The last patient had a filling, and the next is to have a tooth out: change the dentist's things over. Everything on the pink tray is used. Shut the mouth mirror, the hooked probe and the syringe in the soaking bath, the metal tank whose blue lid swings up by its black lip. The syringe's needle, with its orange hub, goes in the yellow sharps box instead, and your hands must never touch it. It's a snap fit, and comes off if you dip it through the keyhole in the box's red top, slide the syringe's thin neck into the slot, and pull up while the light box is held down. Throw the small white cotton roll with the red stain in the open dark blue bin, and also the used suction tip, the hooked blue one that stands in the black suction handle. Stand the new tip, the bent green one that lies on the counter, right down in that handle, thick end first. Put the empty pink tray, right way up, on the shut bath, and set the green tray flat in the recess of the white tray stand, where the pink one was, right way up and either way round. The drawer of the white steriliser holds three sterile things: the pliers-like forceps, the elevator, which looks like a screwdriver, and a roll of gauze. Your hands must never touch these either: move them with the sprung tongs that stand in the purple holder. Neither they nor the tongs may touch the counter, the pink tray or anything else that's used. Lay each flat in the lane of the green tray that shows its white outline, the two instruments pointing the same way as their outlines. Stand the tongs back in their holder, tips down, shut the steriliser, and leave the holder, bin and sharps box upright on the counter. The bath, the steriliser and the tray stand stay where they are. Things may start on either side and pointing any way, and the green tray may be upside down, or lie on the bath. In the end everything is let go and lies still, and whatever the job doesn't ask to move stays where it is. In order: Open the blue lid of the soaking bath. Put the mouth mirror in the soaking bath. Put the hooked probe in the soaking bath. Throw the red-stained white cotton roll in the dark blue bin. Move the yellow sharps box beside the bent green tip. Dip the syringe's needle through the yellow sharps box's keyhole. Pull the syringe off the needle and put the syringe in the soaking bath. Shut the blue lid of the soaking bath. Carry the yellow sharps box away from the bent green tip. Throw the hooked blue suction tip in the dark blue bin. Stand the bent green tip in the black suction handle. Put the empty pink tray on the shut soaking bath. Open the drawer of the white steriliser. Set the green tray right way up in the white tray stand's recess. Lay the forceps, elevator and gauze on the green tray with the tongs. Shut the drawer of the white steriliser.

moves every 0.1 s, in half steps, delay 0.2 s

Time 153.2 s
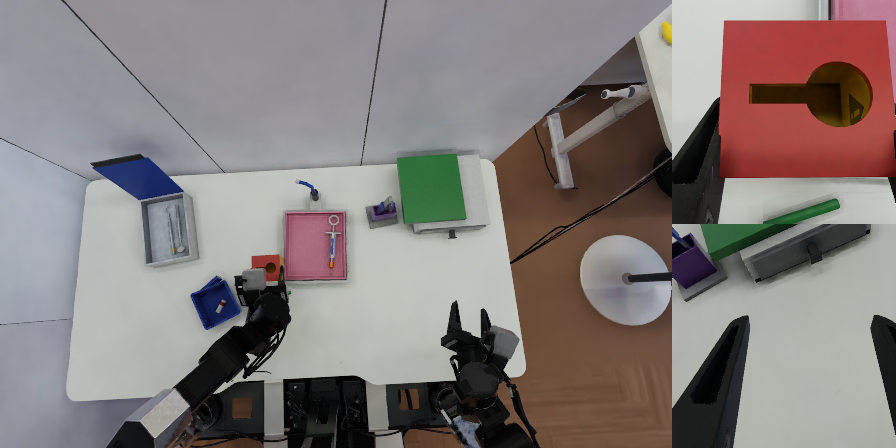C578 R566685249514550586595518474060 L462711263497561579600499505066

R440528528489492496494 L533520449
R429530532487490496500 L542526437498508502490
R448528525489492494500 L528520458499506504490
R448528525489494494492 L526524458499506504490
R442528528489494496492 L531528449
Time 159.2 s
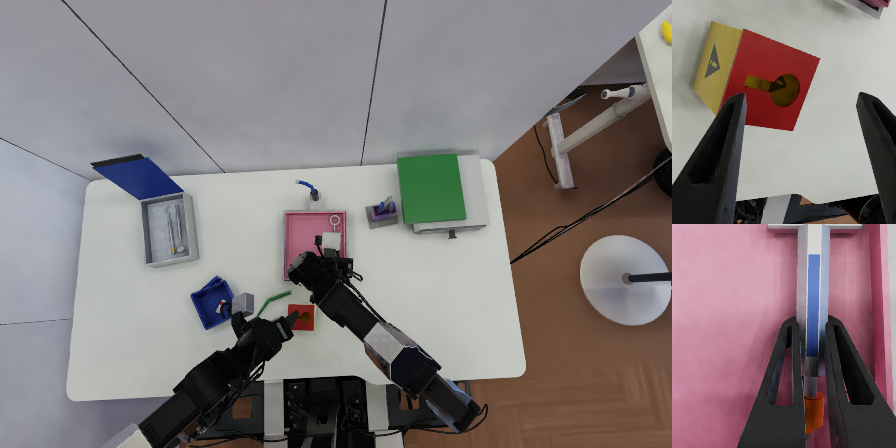C578 R500728282504580560600499494014 L473705240540583539576446536052

R496462503 L489478508486492480500
R495468503 L491482506489494486500
R496474501 L493486505491494487500
R496478501 L495488505494494489500
R496486501 L495488505496496491500
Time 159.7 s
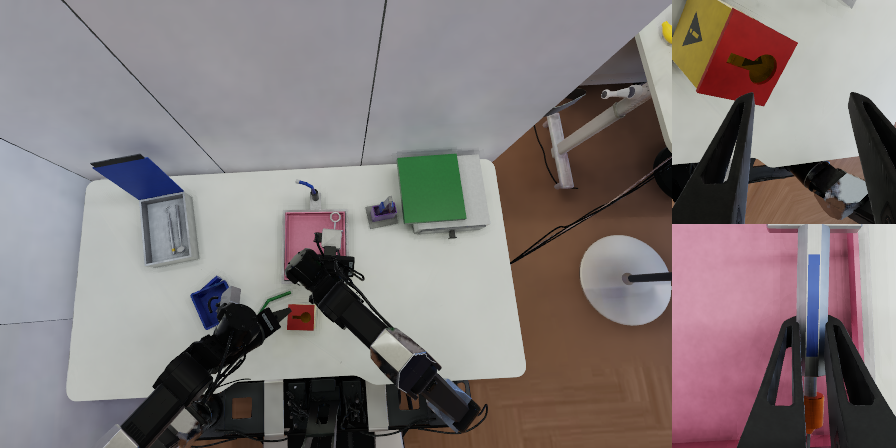C578 R499719282503579561600501494014 L471701241551580531564440548048

R496486501 L496488503496496491500
R496484501 L496488503494496491500
R496486501 L496488503494498491500
R494492501 L497492505499498494500
R494498501 L497494505
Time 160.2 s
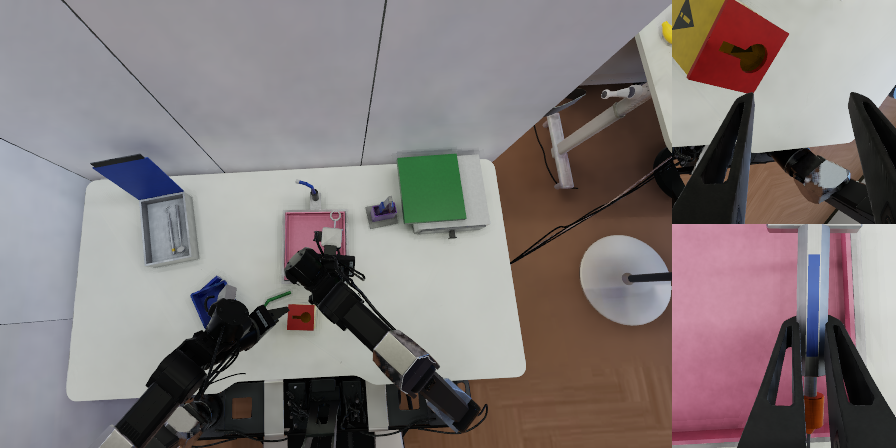C578 R499715282503579561600501494014 L471699241556578528559439553048

R496500501 L498496502
L498496502
hold
L498496502
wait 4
R496488489509488504490
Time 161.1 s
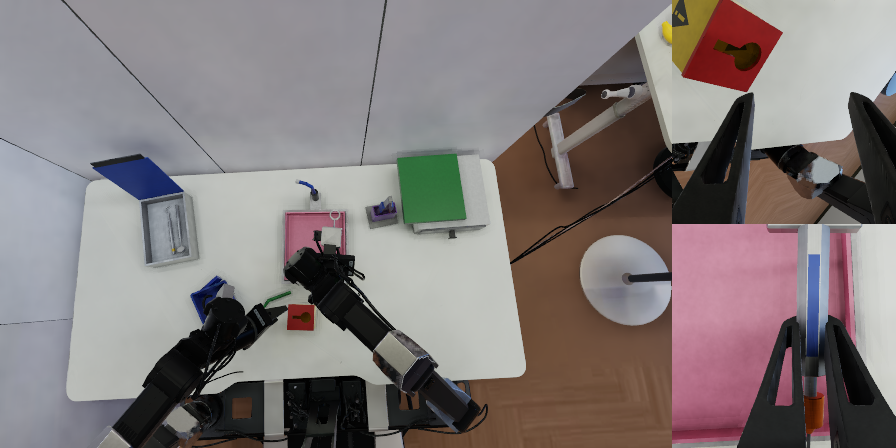C578 R499715282503579561600500494014 L470699242557577529558438553048

R493476475518474509490
R498460460522468510490
R500436459527468515490
R500434461528468517490 L498490500490496490500
R502442461526468517490 L495482503481492477500
R504448460525470515490 L491478506478490472494
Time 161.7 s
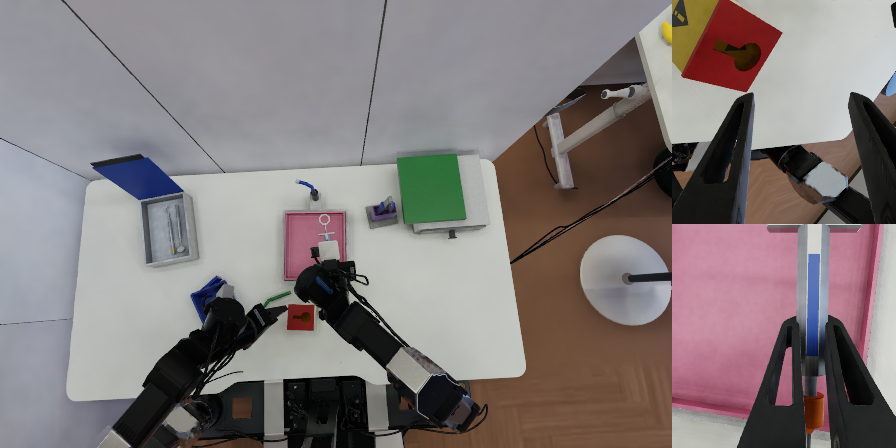C578 R497711277482567572598504521014 L471698241559576527555438555048

R505448462525470515490 L489478506478490472494
R503450465525470515490 L489476506478490474495
R506450466525470515490 L487476509478490474500
R506454466525470515490 L489476508478490474500
R508454468525472513490 L489478506478488474500
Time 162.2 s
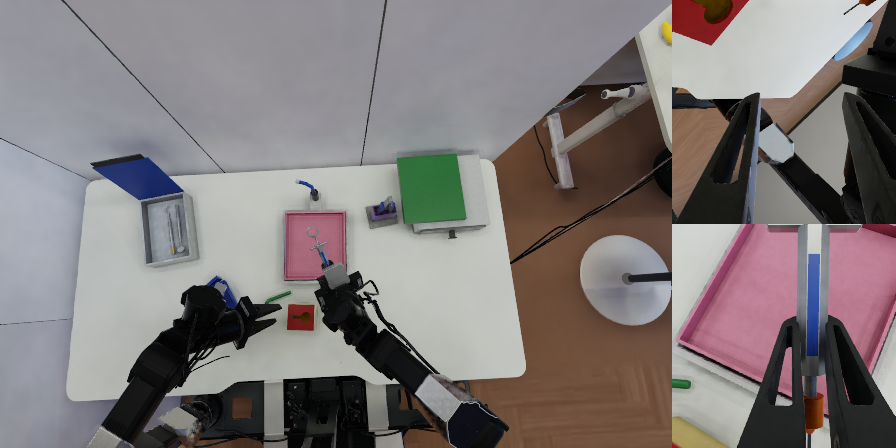C578 R495703269455550574587506549014 L469692242575564518535439571041

R508456468525472513490 L489478506478490472500
R506456470525472513490 L489478504478490472500
R508458470525472513490 L487480507476490474500
R508460470525472513490 L489480504478490474500
R508462470523472512490 L489480504478490472500
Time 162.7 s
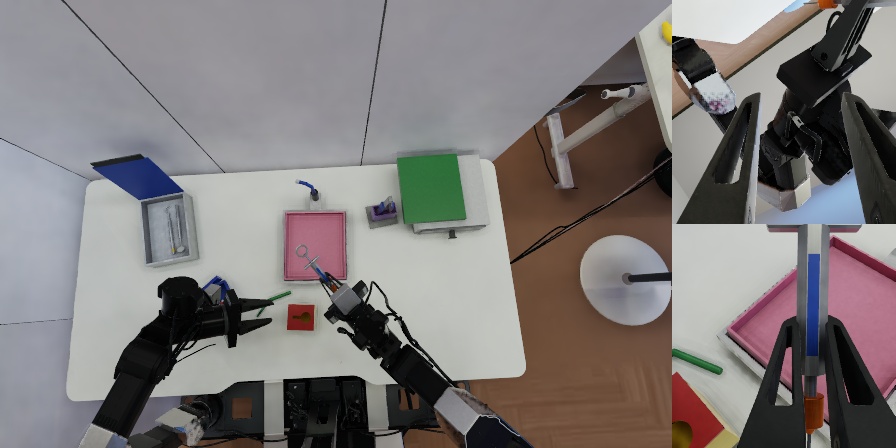C578 R494695261431530566570501572014 L467685243587547514514449585041

R507462472523472512490 L488480502478490472500
R507462474525472511490 L491480504478492474500
R507464474525472511490 L495480503481494475500
R507468474523472512490 L513480502484502481500
R507470474523472512490 L530478496487510486500
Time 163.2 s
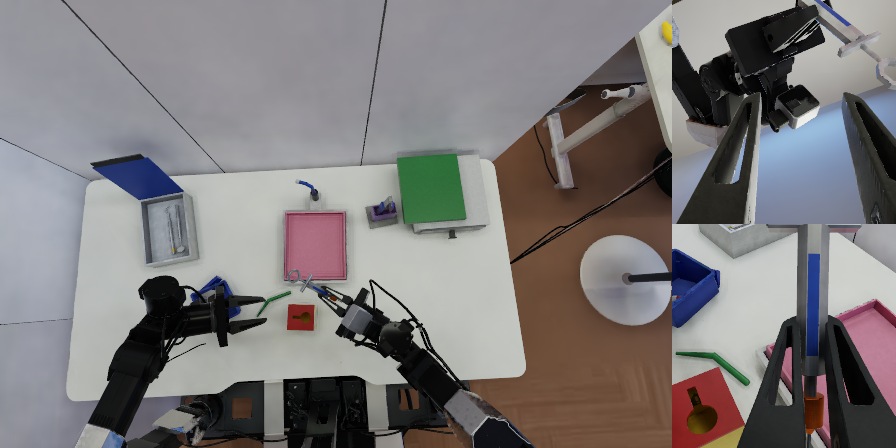C578 R493686252412509546545490589014 L465679245596526514495468594041

R506472478522476510490 L546478495495520493500
R505478483518480509490 L552480496500524498500
R504482487513482506490 L548486497498522500500
R504488491511486504490 L540488496498518500500
R503492495509490504490 L534488495500514500500
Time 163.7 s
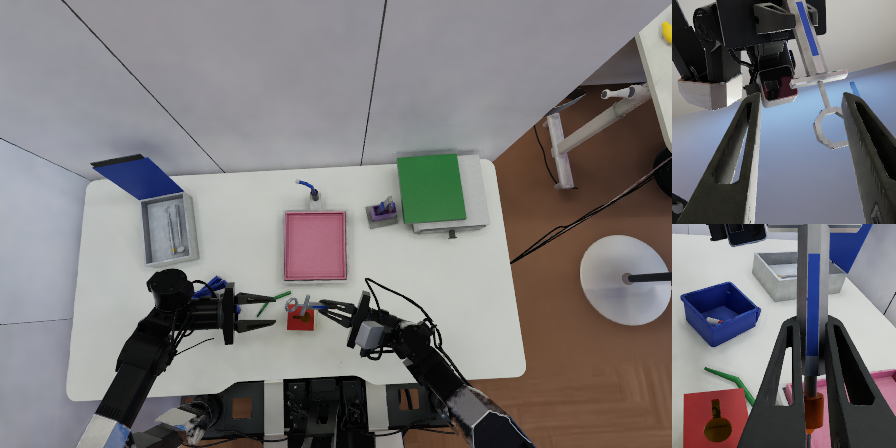C578 R493680246404497527527478594014 L473674244597522501505471596041

R503492495507492505490 L528490497500512500500
R501496496505494503490 L524492495500510498500
R501496496504496501490 L520496496500508498500
R501496496504494501490 L520496496500508500500
R501496496504494501490 L520494496500508500500
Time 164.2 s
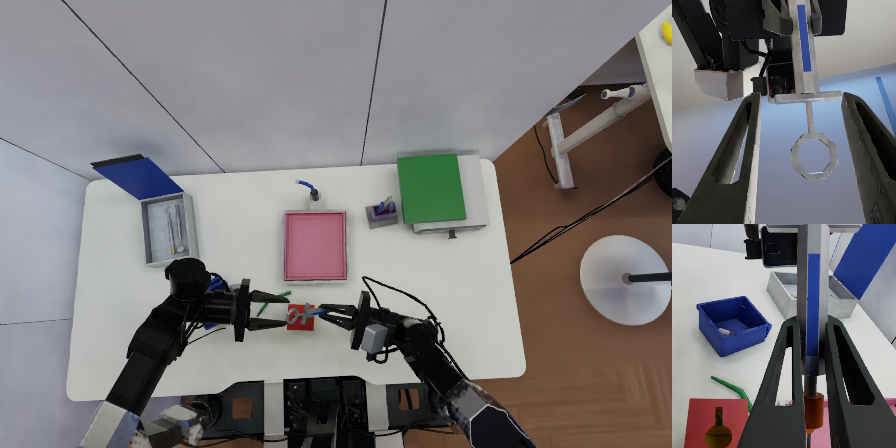C578 R493678244402492519521473594014 L479672243597522493513471595041

R502496498504496501490 L520494496500510500500
R502496498 L514498497500506500500
L508500498
L504502497
L504502497
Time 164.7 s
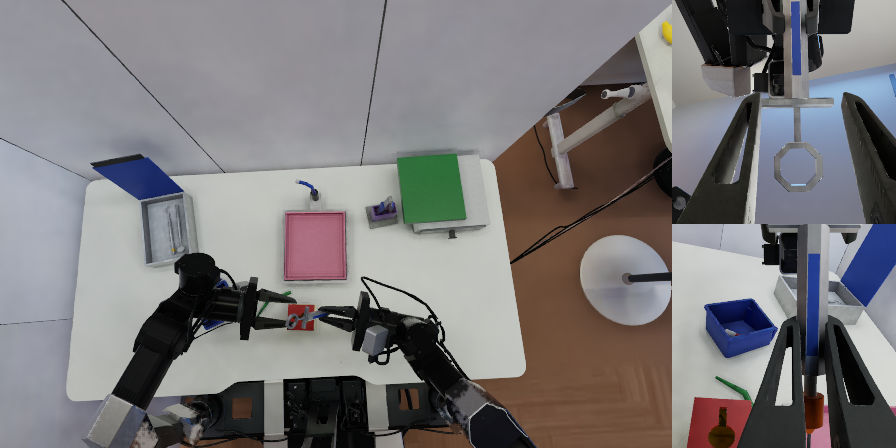C578 R493677243402492517518471594014 L481671244597522489517471594041

L504502497
L504500497
L504500497
hold
hold
hold
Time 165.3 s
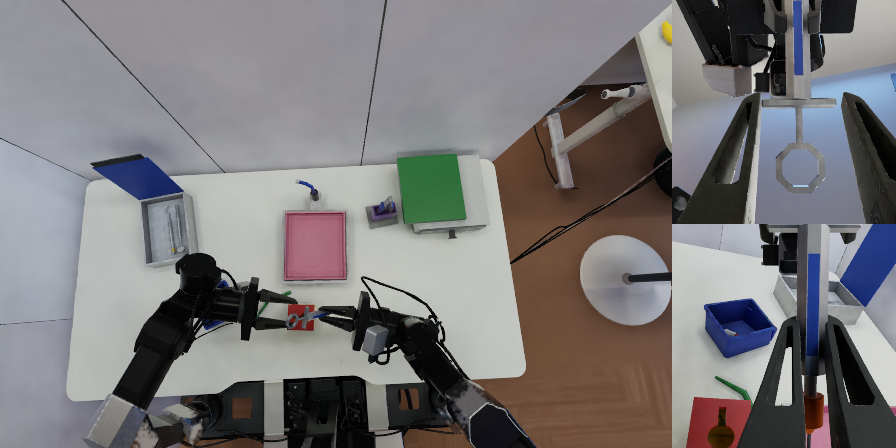C578 R493677243402492517518471594014 L482671243597522489517471594041

hold
L516506499500500500488
L528510498498502500488
L526512495498502500493
L520510498
L518510498
